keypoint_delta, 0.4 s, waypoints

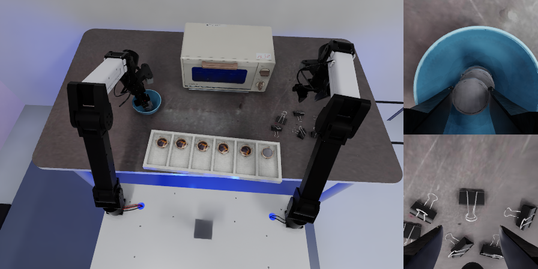R 426 752 581, 0 100 1, 99 0 10, 58. L -222 803 608, 19 98 9, 42 0 -91, 37. Camera 857, 1 87 49, 100 -2 0

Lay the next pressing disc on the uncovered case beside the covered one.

R500500500496500500505500501 L499482501496501510506501489
